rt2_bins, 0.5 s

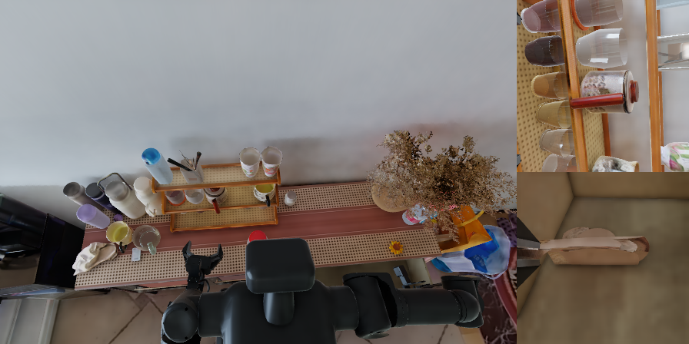R 11 -494 147, -9 58 -81, 11 -80 -59, 11. L 250 237 409, 95 -12 -29, -13 -99 -2, 107. Camera 6 55 1490, 44 -3 -90, -4 -100 1

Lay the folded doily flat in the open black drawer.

0 129 120 99 137 130 129 255 128 128 128 128 128 128 0
